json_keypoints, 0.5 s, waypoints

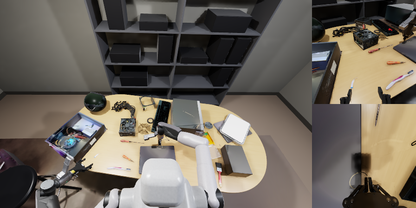R 466 -25 22, 0 1 -100, 100 1 0, 1. L 268 527 148, 72 -41 -56, -51 -86 -2, 70. Camera -67 59 1172, 67 -5 -74, -3 -100 3
{"right": {"points": [465.7, -25.6, 141.5, 454.9, -25.0, 21.5, 476.3, -24.8, 21.5]}, "left": {"points": [181.6, 576.5, 215.5, 244.8, 488.3, 147.2, 290.6, 566.2, 148.8]}}

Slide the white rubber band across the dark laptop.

{"right": {"points": [466.1, -24.7, 139.6, 448.8, -23.9, 19.6, 483.2, -23.5, 19.6]}}
